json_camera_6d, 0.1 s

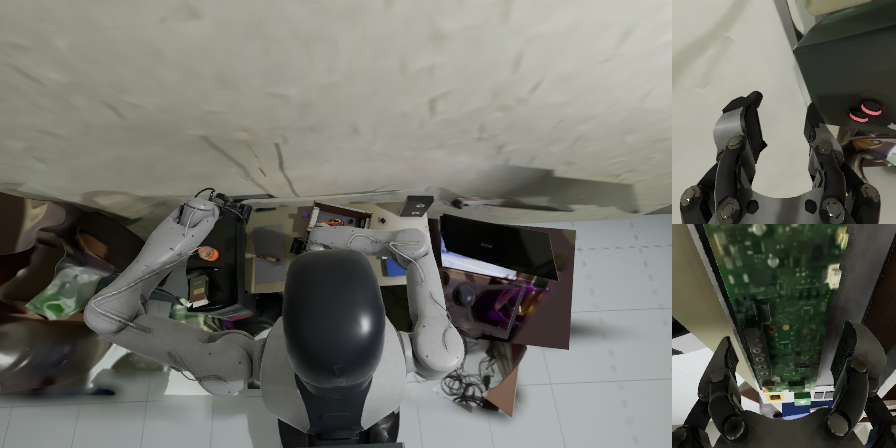R -53 124 1296, -1 29 96, 24 -93 28, 92. L -416 -70 1152, -1 -21 98, -31 93 19, 37. Camera 1280, -2 -31 -95
{"right": {"position": [-0.053, 0.124, 1.296], "rotation": [-0.970, -0.234, 0.066, 0.244, -0.927, 0.284], "gripper": 0.092}, "left": {"position": [-0.416, -0.070, 1.152], "rotation": [0.950, 0.302, 0.076, -0.311, 0.930, 0.194], "gripper": 0.037}}

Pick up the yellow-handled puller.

{"right": {"position": [-0.052, 0.126, 1.295], "rotation": [-0.971, -0.231, 0.066, 0.240, -0.928, 0.285], "gripper": 0.094}, "left": {"position": [-0.416, -0.070, 1.152], "rotation": [0.950, 0.302, 0.076, -0.312, 0.930, 0.194], "gripper": 0.038}}
